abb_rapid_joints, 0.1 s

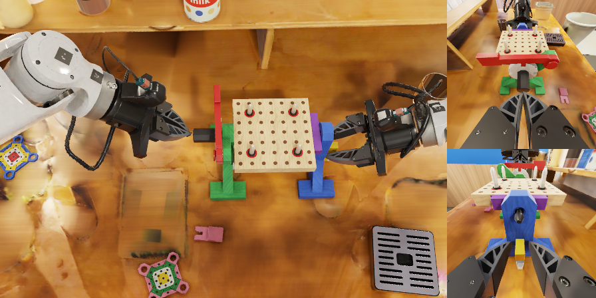R joints 6 -42 -61 -71 82 -39 54, 418 -183 65, 2 87 -49, 100 -3 0, 31. L joints -9 -36 29 -91 -58 7 -51, 424 98 138, -2 -69 -72, -100 1 1, 7. Camera 94 39 784, 42 -1 -91, -4 -100 0
T_ROB_R: MoveAbsJ [6.0,-41.8,-61.3,-71.3,82.2,-38.5,54.1], vmax, fine, tool0;
T_ROB_R: g_MoveTo 30.9;
T_ROB_L: MoveAbsJ [-8.6,-35.8,28.7,-91.5,-57.9,7.1,-50.5], vmax, fine, tool0;
T_ROB_L: g_MoveTo 6.5;

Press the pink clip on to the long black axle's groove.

T_ROB_R: g_MoveTo 32.3;
T_ROB_L: MoveAbsJ [-8.5,-36.1,28.6,-91.5,-58.0,7.2,-50.3], vmax, fine, tool0;
T_ROB_L: g_MoveTo 5.1;
